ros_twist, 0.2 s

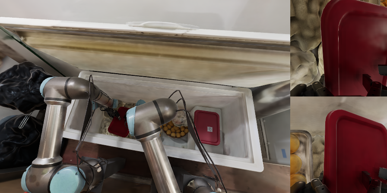R 375 213 268, -34 40 -85, 26 91 33, 74. L 391 333 247, -53 -54 -66, -3 -76 65, 76. Camera 182 -47 1456, 36 12 -92, 15 -99 -7

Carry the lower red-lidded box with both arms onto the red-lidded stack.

right_twist: {linear: {x: 0.001, y: -0.001, z: 0.006}, angular: {x: 0.00, y: 0.00, z: 0.00}}
right_gripper: {position: 0.034}
left_twist: {linear: {x: 0.000, y: -0.002, z: 0.006}, angular: {x: 0.00, y: 0.00, z: 0.00}}
left_gripper: {position: 0.036}
